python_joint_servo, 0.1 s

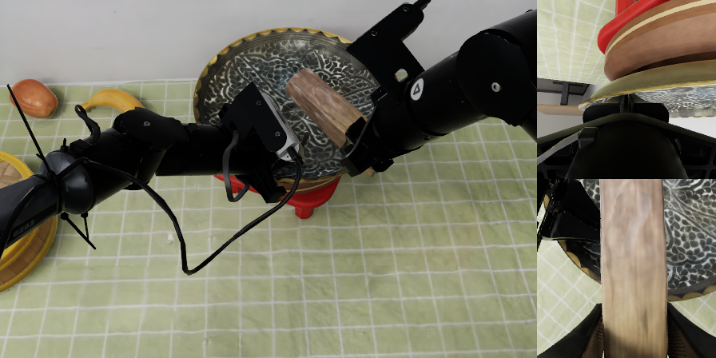R joints 28 82 -81 4 66 -10, 302 -114 267, 34 29 -90, 67 -74 1, 36. L joints -30 100 -66 -74 30 92, 347 -41 183, 33 -76 -56, 92 40 -1, 5. Camera -11 -2 709, 52 -1 -86, -3 -100 -1
right.servo_j([0.486, 1.435, -1.419, 0.070, 1.157, -0.181])
right.gripper.move(0.036)
left.servo_j([-0.520, 1.739, -1.158, -1.297, 0.523, 1.598])
left.gripper.move(0.005)

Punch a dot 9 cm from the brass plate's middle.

right.servo_j([0.460, 1.410, -1.367, 0.050, 1.110, -0.138])
right.gripper.move(0.000)
left.gripper.move(0.000)
